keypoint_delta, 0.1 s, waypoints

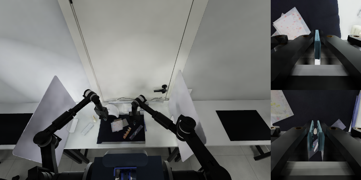R -10 1134 569, -1 100 8, 100 0 7, 6. L -279 1070 576, 2 100 7, -97 0 24, 0. Camera 1206, 0 75 66, 100 0 0

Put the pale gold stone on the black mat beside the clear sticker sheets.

R426491439465492517466493545 L498500500502500501502500502
